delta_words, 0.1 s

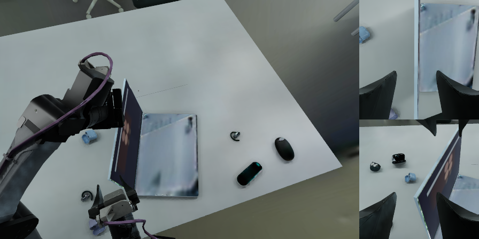R -173 604 129, -43 -5 90, 90 7 43, 55. L -188 591 317, 9 78 62, 99 -11 0, 56. Camera 895, 1 88 47, 100 -1 0

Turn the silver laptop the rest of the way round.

R left 10 down 38 near 22 cw 5 tipright 5 open 1 L right 0 tipaway 0 close 1
